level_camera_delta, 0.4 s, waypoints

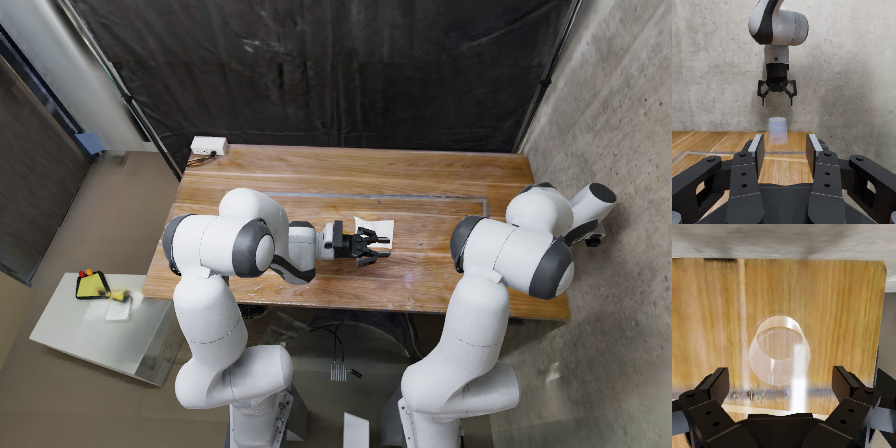R 665 1100 577, 0 100 0, -5 0 -100, 85. L 140 1037 570, 100 -1 -4, -4 0 -100, 37. Camera 1246, -1 85 53, 100 1 0

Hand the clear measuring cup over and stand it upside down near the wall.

done
